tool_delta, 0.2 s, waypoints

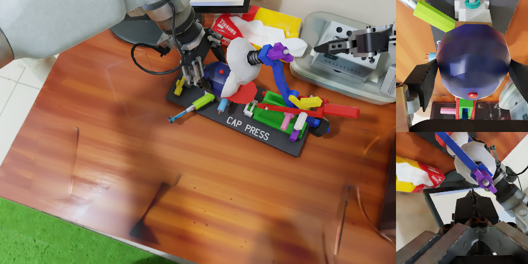R 192 524 307, -62 73 30, -77 -48 -42, 0. L 43 740 363, 45 86 -22, 42 1 91, 71. Camera 842, 0 95 31, 100 0 0

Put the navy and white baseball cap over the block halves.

R500500500 L504500505500500500459
